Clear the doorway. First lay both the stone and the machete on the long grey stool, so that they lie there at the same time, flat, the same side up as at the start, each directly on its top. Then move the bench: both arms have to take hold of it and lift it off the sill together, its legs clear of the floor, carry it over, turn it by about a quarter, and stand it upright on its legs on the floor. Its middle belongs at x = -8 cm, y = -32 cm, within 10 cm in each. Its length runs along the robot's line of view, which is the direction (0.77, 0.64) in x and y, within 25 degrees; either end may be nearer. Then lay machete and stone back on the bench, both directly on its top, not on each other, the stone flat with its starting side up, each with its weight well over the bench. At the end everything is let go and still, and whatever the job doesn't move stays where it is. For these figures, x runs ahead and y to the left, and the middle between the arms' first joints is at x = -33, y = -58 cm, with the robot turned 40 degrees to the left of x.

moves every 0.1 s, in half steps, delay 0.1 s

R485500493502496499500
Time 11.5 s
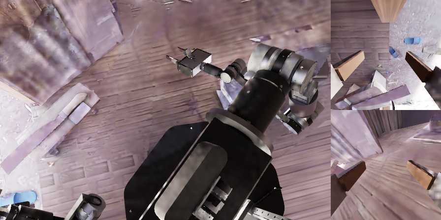C576 R511794398425538554566532568075e636771309 L360791220503600500402503478074e427763210

R468498486504492495500
R437494474509484491500
R411492463512478489500
R402488460511474487500
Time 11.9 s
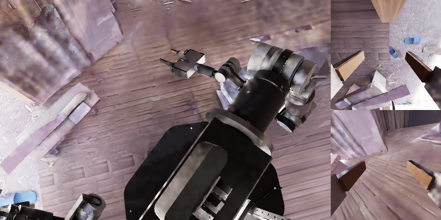C576 R503794394423539550562526574075e632774311 L360791220503600500402503478074e427763210

R399484460509472489500
R399482460510472490500
R399482460509470491500e418528554
R401480458507468493495
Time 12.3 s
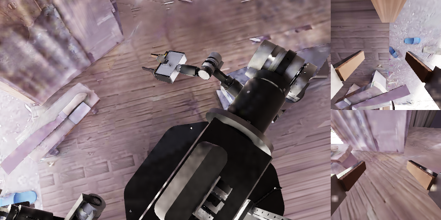C576 R479791383417545534544514589075e614782324 L360791220503600500402503478074e427763210

R402478457507470493495
R407476456507468493500
R408474455505466494500
R408474455504466495500
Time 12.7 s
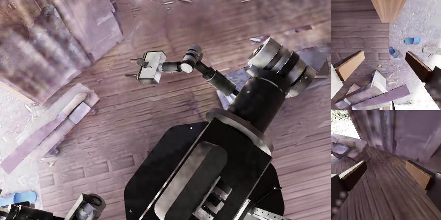C576 R458788373414550515521507597071e595786339 L360791220503600500402503478074e427763210

R410474451504466495500
R412474447503466498495
R413474445502464499495
R417478439503464498500
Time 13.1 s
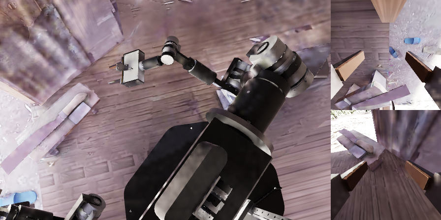C576 R439783361415553492494505600068e575783352 L360791220503600500402503478074e427763210

R417478437504464499500
R420482434504464502500
R424484432504466502500
R427490427505468504495
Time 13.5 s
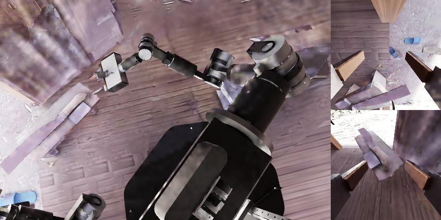C576 R421779347421553471467502594067e555777359 L360791220503600500402503478074e427763210

R426492425506468505495
R429496423508470504500
R431498422509472506500
R431502422509472506500
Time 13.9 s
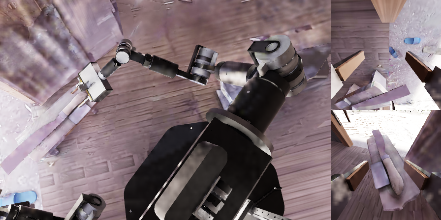C576 R405779330428553455445496583063e538769358 L360791220503600500402503478074e427763210

R433504420510474507500
R438504424509476509495
R444506429509478506500
R461504449508486504500
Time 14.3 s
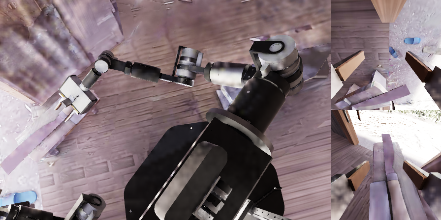C576 R391780314435553446430486570060e523760352 L360791220503600500402503478074e427763210

R475502469504492505500
R488502484
R498498494
hold
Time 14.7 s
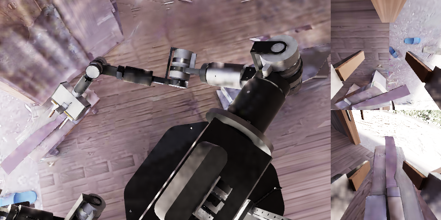C576 R386781308437553444427483566059e517755349 L360791220503600500402503478074e427763210

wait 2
R494510499
R488520501
R480534502
R471546501
